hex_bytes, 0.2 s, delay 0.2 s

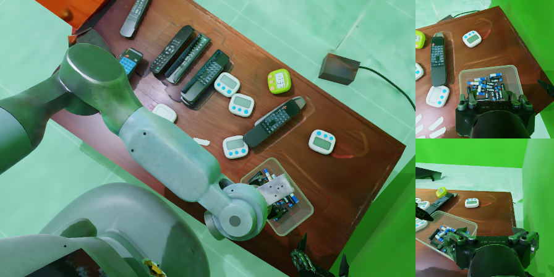R 296 866 -100, 38 58 72, 88 3 -48, 103. L 166 858 19, 37 92 12, 46 -7 -88, 59. Camera 1012, 0 98 19, 100 0 0

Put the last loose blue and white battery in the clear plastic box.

8008008008008008000008038097FE8008008006C4
